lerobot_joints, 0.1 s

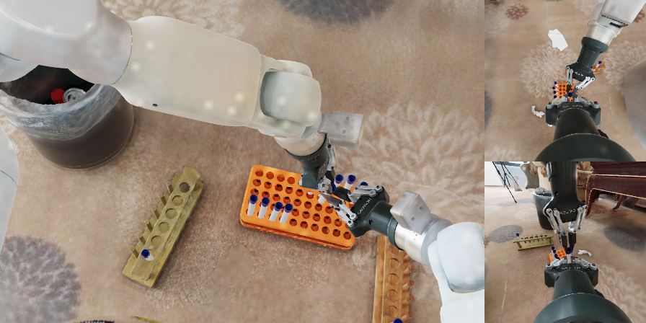R joints -51 65 4 81 -4 -11 -47, 475 -48 195, 34 70 -63, 92 -39 6, 12. L joints -28 -76 99 -78 -69 27 19, 470 -50 235, 2 -33 -94, -100 -4 -1, 15. Camera 87 -15 1212, 36 12 -92, 31 -95 0
{"right_j1.pos": -51.2, "right_j2.pos": 64.6, "right_j3.pos": 4.4, "right_j4.pos": 80.6, "right_j5.pos": -3.9, "right_j6.pos": -10.9, "right_j7.pos": -46.8, "right_grip.pos": 12, "left_j1.pos": -27.8, "left_j2.pos": -75.6, "left_j3.pos": 98.7, "left_j4.pos": -78.2, "left_j5.pos": -69.3, "left_j6.pos": 26.7, "left_j7.pos": 19.4, "left_grip.pos": 14}

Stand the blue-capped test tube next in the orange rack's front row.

{"right_j1.pos": -51.1, "right_j2.pos": 64.7, "right_j3.pos": 4.4, "right_j4.pos": 80.4, "right_j5.pos": -3.9, "right_j6.pos": -10.9, "right_j7.pos": -46.8, "right_grip.pos": 0, "left_j1.pos": -27.9, "left_j2.pos": -75.4, "left_j3.pos": 98.9, "left_j4.pos": -78.3, "left_j5.pos": -69.4, "left_j6.pos": 26.2, "left_j7.pos": 19.4, "left_grip.pos": 28}
